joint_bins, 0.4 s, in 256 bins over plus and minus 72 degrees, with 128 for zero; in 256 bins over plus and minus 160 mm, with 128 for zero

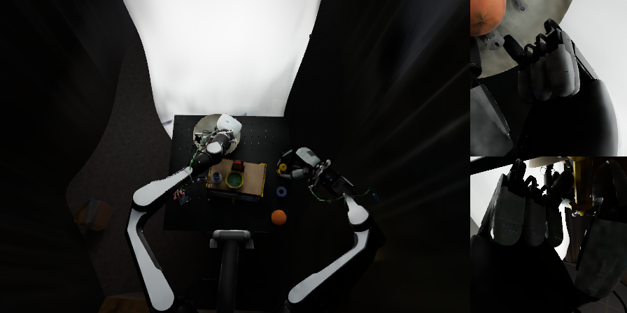R joints -62 -75 105 -16 62 18, 466 -175 30, -23 97 -12, -97 -23 0, 25, tips 41 96 68, 43 49 76, 23 76 1, 39 72 -12, 53 71 -25. L joints 19 -95 97 76 23 -6, 589 49 26, -9 -28 -95, 95 -32 0, 29, tips 34 -99 75, 36 -48 83, 15 -76 10, 30 -76 -4, 44 -76 -15. Camera 64 6 1184, 37 0 -93, 3 -100 1

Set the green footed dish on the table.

130 145 122 118 133 137 90 128 129 128 128 127 128 128 128 128 128 128 128 128 128 128 113 140 102 118 143 150 109 128 126 128 128 130 129 128 128 128 128 128 128 128 128 128
